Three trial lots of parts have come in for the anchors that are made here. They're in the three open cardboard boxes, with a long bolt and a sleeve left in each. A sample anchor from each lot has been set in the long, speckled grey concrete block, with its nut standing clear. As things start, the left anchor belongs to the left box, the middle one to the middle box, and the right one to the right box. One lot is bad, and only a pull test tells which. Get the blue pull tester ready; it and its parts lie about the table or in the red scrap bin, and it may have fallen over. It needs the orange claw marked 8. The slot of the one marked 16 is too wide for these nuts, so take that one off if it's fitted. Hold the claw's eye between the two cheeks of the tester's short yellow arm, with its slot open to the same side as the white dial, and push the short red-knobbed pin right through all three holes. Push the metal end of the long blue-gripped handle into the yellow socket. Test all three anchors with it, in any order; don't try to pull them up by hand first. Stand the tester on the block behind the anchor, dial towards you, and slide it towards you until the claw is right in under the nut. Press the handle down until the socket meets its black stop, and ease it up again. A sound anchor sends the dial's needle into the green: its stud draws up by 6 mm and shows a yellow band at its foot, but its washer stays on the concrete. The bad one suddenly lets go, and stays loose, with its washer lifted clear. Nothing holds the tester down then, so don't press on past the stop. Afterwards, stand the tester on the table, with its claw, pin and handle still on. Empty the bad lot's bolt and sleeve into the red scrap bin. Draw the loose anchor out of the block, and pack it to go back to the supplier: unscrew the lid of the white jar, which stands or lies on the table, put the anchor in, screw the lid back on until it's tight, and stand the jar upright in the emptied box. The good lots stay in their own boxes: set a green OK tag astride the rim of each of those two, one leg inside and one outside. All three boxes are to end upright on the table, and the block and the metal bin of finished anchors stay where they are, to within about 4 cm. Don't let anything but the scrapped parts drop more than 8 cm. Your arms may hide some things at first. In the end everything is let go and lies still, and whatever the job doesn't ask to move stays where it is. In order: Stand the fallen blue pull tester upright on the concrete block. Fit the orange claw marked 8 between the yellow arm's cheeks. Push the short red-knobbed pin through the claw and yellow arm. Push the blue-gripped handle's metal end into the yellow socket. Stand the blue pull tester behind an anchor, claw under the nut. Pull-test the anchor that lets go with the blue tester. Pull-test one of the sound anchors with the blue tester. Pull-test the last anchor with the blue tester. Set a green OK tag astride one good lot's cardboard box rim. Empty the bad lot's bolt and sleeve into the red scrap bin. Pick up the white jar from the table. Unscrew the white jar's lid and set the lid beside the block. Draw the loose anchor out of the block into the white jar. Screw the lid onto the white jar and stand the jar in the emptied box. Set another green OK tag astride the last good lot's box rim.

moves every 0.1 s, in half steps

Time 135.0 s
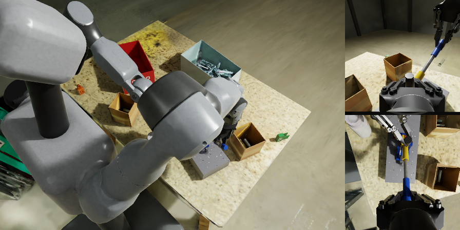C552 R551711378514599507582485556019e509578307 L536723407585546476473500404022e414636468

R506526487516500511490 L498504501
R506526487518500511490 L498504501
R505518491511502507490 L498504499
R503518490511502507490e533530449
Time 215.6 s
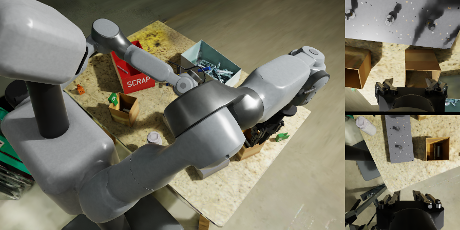C552 R573682362491599490591513540035e517583307 L549732445545583533439501579088e439647458

L436470497488486520500e490434497
L432466492488484522500e489430495
L432464490488484522500e488432492
L437464487489488518500e486438492
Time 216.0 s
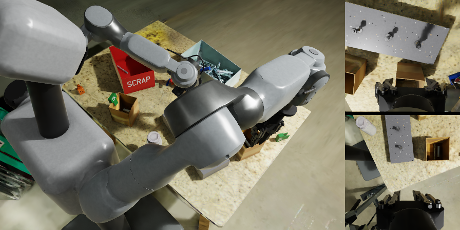C552 R573682362491599490591513540035e517583307 L534726443527592528430499572088e437634457

L442470484491490516500e486446492
L453474489492492512500e489460493
L475484493496496507500e493476496
L490492499e499490498
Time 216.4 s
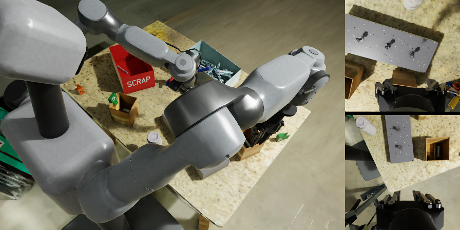C552 R573682362491599490591513540035e517583307 L526721440519595525427497568088e435627456

hold
hold
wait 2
L494506498498498501500e499502502
L476524496488492507500e494512509
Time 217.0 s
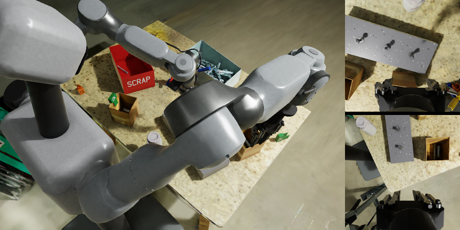C552 R573682362491599490591513540035e517583307 L525722439517596523426497568088e434627457

L453548491475486514500e485526519
L433566488466480520500e474540526
L417574477456474523500e466550532
L408574465450470526500e460556535
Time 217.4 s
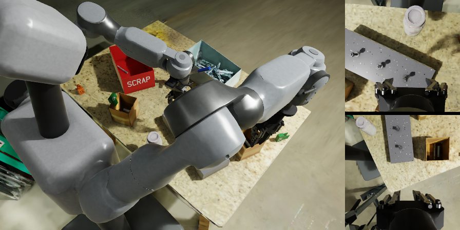C552 R573682362491599490591513540035e517583307 L510735434501600496417503555088e429635462

L408568456443466526500e454560533
L412556449439464525500e450564532
L422542450439462525500e445564528
L435528449440462521500e446564525
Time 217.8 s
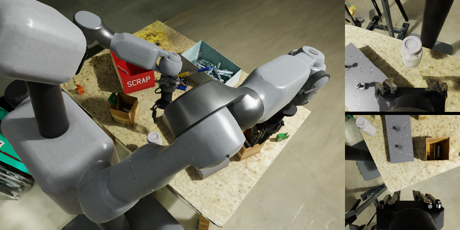C552 R573682362491599490591513540035e517583307 L492745421490587451405506530088e418648468

L449518459443462518500e443558520
L460508471448464515500e446552514
L472502482456466511500e449544511
L482500491464472509500e457534507
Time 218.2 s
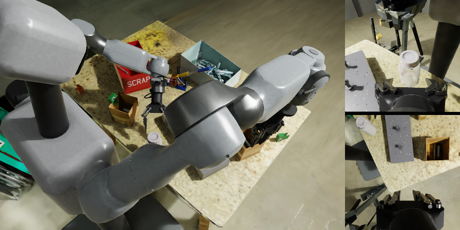C552 R573682362491599490591513540035e517583307 L485745414499562422400502503088e408657471

L490500497474478505500e470526504
L496502501485486502500e481516501
L497502503496494501500e491506502
hold
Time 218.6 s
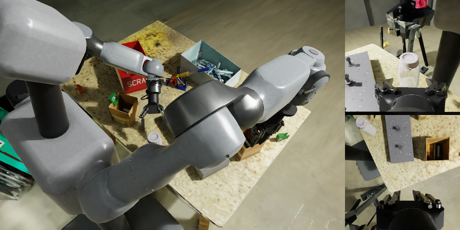C552 R573682362491599490591513540035e517583307 L484745414504554416400501495088e404660472

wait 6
L502508492
L501514482
L499518473
L498518470e521490498
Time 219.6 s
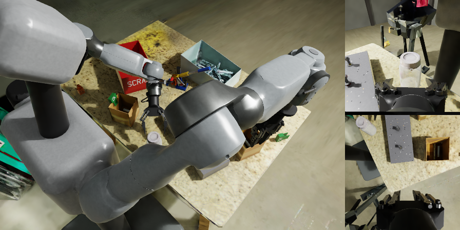C552 R573682362491599490591513540035e517583307 L485747411505555416400501494088e405661472

L497512481e521484498
L496512482
L499514479
L497516472
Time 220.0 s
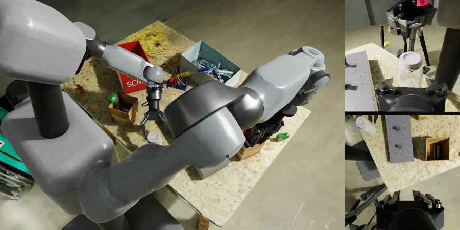C552 R573682362491599490591513540035e517583307 L485750407505555416400501494088e408659471

L497518472
L497518472
L496514476e518496496
L498514477e519494497
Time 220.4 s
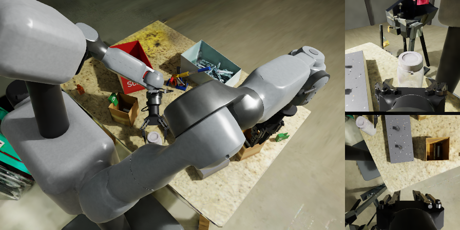C552 R573682362491599490591513540035e517583307 L485753402505555416400501494088e410660471

L499514475
L498514477
L495510486499502502460
L498504493499500502460
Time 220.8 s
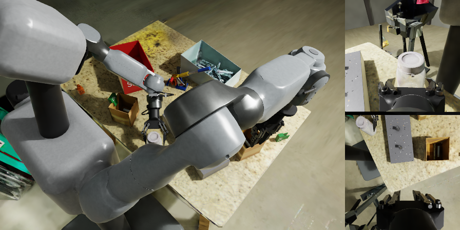C552 R573682362491599490591513540035e517583307 L485755399505555416400501495073e412660470

L499502498499500502460
L499502498500500500460
L498502499500500500460
L498502499500500500460
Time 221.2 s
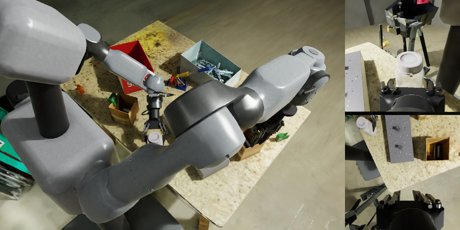C552 R573682362491599490591513540035e517583307 L485755399505555416400501495069e411660470

L498490499
L496478499
L498470499
L501468498e502476501
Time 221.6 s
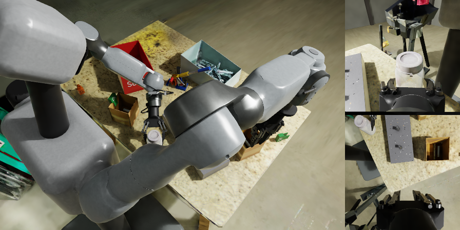C552 R573682362491599490591513540035e517583307 L485751399505555417400501494069e410658471

L501474498e504478501
L499476498
L497474497
L498470499
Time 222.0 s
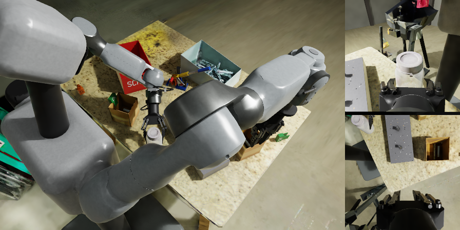C552 R573682362491599490591513540035e517583307 L485745399505555417400501495069e409654471

L501470498
L501474498
L501486498
L500496500
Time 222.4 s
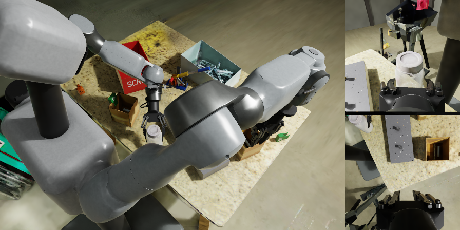C552 R573682362491599490591513540035e517583307 L485742399505555417400501495069e408651471

L499498498
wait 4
L511496522506498502490e504488499
L541484577523488506490e510454494
L577460645542476507490e514414487
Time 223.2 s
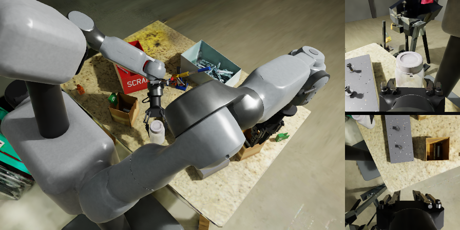C552 R573682362491599490591513540035e517583307 L490739409507564423401498489069e409645470

L594424689552468506490e512386480
L589396698553462504490e505380472
L572386671545464502490e498396470
L540416612529476500490e496432476
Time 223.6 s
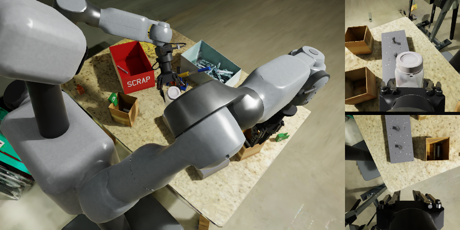C552 R573682362491599490591513540035e517583307 L505720444521585452406503465069e410625466

L517464546511490499490e499472489
L501498511
L498504499
hold
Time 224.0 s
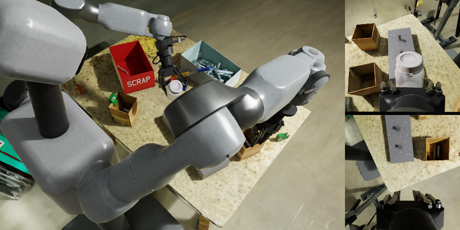C552 R573682362491599490591513540035e517583307 L507717448522586455408504462069e410622465

hold
R498504506e502502501
R492512523506498502500e504502501
R483524547514494502500e506504500
R467536570520490503500e511508499
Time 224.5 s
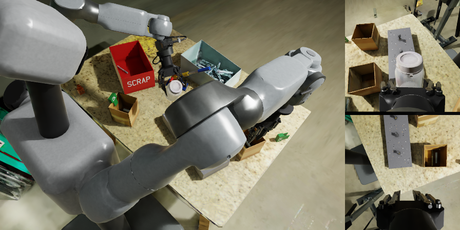C552 R571685370491600497590509543035e518584307 L506717448522587455408504462069e410621465

R453544591525490507500e515510500
R440546608529490508500e516512500
R428544619533490507500e519514499
R413536630539492510500e519516497
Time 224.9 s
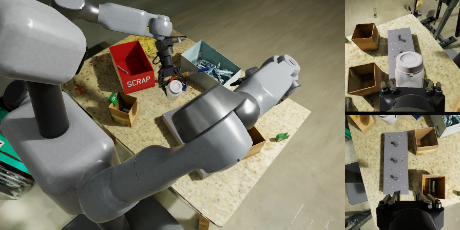C552 R560692394487597520587501549035e521586307 L506717448522587455408504462069e410621465

R404526633540498513500e519518497
R397516634539502515500e521518498
R390506630539506515500e522520496
R391496620539512517500e522520494
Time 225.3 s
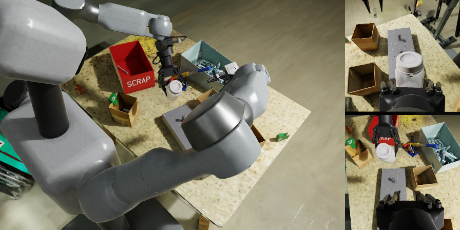C552 R541693422481585550589494544035e525590306 L506717448522587455408504462069e410622465

R393486606536516520500e522520494
R401482589532520521500e522522496
R410482573527522522500e522522496
R421484555521524522500e520522495
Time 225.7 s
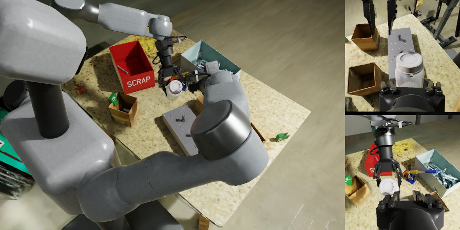C552 R525688440481568571596499527035e529594305 L506717448522587455408504462069e410622465

R432490537515526521500e520520495
R440494523511528520500e518520495
R448502509505526520500e516518494
R455508498502524517500e516518496
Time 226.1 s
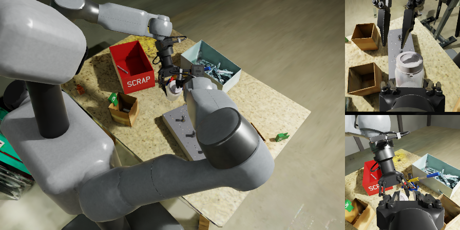C552 R516687445489560579599510506035e532597304 L506717448522587455408504462069e410622465

R465512491498522514500e514516495
R467516485496518514500e511514497
R475514485497514510500e509510496
R479512486496510505500e507508498
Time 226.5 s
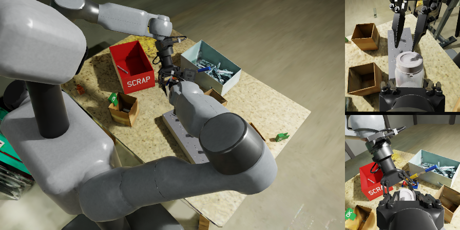C552 R512689443496561579598518492035e534599304 L506717448522587455408504462069e410622465

R486508490499504504500e505506497
R489502495e502502499
R495504496
R497504497
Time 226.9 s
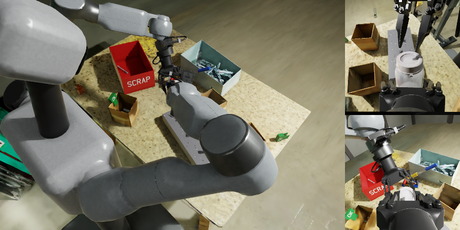C552 R511690442496561579598519491035e534600303 L506717448522587455408504462069e410622465

R497502497
R497502497
R497502497
R497502497
R497502497
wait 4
R500500500498500499540
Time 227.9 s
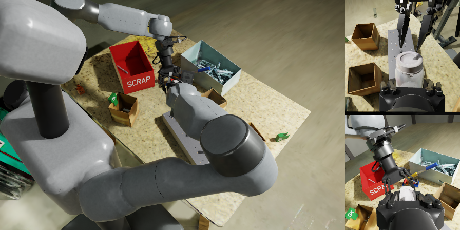C552 R511690442495562579598519491041e534600303 L506717448522587455408504462069e410622465

R500500500498500499540
R501500502500502500530
R501498502502502501512
hold
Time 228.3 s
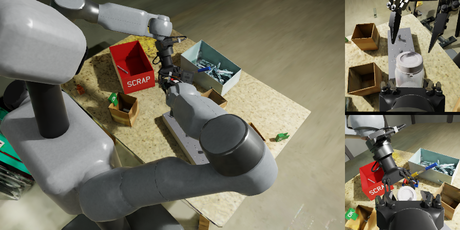C552 R511690442496561579598519491077e534600304 L506717448522587455408504462069e410622465

hold
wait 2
R498512506
R497522510
R496522507
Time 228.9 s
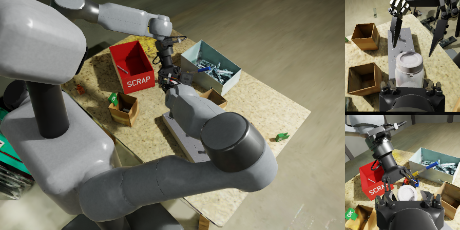C552 R510692442495561579598519491077e535601306 L506717448522587455408504462069e410622465

R497522510
R501522513
R501520511
R503518511
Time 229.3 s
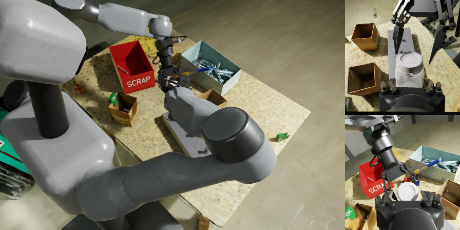C552 R509696444495561579598520491077e536602310 L506717448522587455408504462069e410622465

R503518511
R503518511
R504512507
R505504505498500499460
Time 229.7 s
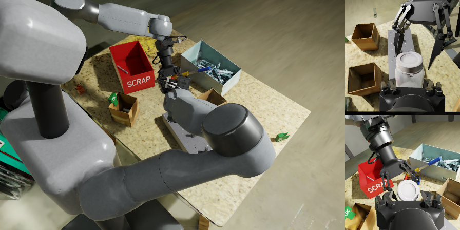C552 R508700445495562578598519491072e536603313 L506717448522587455408504462069e410622465

R507498504500500500460
R505496505500500500460
R503494505502500501460
R503494505502500501460
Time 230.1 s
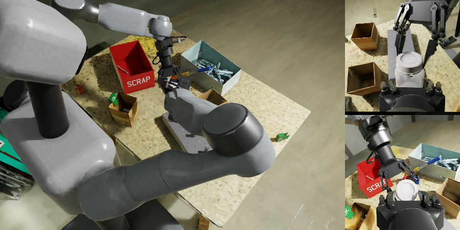C552 R509700445495562578598519491062e536603313 L506717448522587455408503462069e410622465

R503494505502500501460
R500494506504486493490
R500494506506470485490
R499494504507466483490
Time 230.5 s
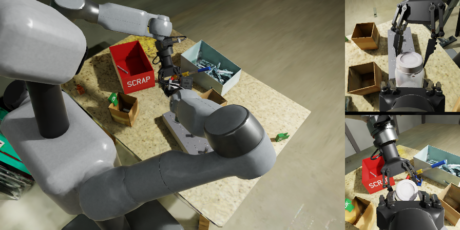C552 R509700445489561579599512505062e537603312 L506717448522587455408504462070e410622465

R499494502507466483490
R499494502507464483490
R499494502506464485490
R499496504506466485490
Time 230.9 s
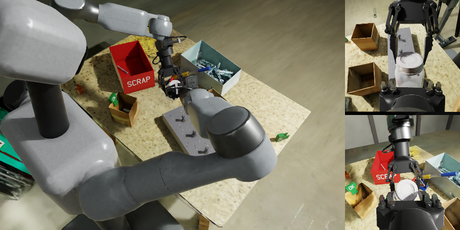C552 R508700445476560576595499531062e537603311 L506717448522587455408503462070e410622465

R499496504507466483490
R497496503507466483490
R497496503507466483490
R497496503507464483490
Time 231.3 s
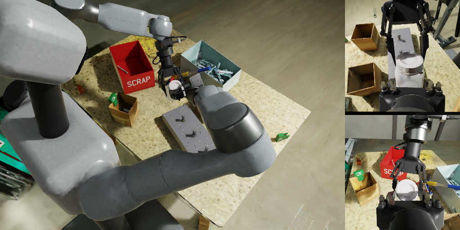C552 R508699445465560572584486553062e537604314 L506717448522586455407504462070e410622465

R495496503506464485490
R495498505506464485490
R495498505507464483490
R493498504507464483490
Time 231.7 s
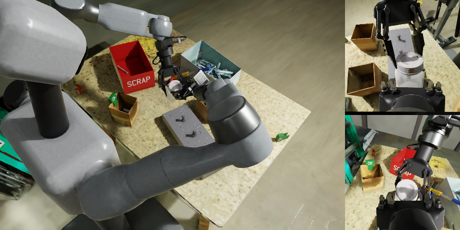C552 R508699445455562564565474572062e537604319 L506717447522586455407503462069e410622465

R493498502507464483490
R493498502505464483490
R493498502505464483490
R491500504505464483490
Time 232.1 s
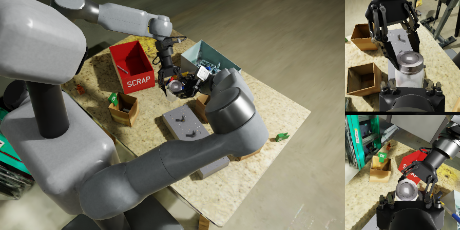C552 R508699444448566554540463584062e536605325 L506717447522587455407503462069e410622465

R491502502504464485490
R491498502503478490490
R492496500501492498490
R493484494e511508484
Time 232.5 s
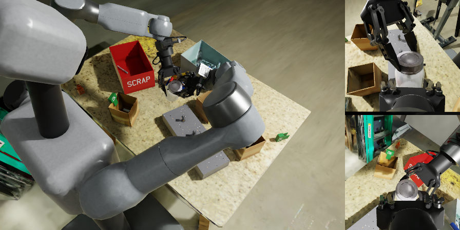C552 R508699444446569549528460587062e536605328 L506717447522587455407503462069e410622465

R494474490e511506474
R495470488
R495470486
R497470487
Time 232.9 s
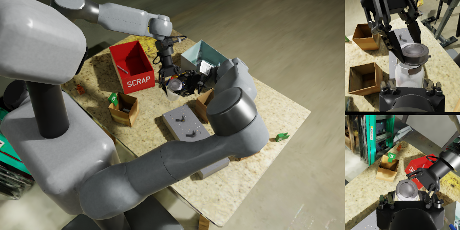C552 R507694441445568548527460588062e537606324 L507717448522587455408504462069e410622465

R504478493 L497502497
R501488498 L497502497
R498496499
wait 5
R501498498499508504490e498496491
